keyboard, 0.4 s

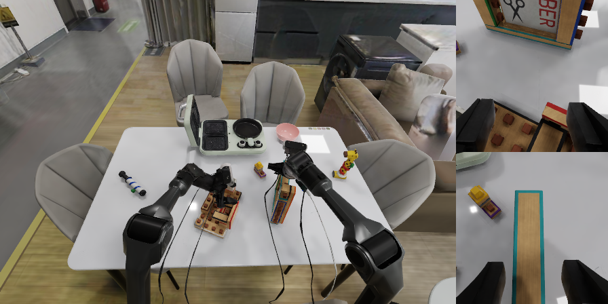R 241 649 517, 15 84 53, 97 -1 -26, 43. L 38 739 482, 72 68 12, 7 10 -99, 55. Camera 875, 2 73 69, 100 -2 0

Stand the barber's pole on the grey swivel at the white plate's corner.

R> r1 s1 L> a44 f4 w11 i4 e1 j10
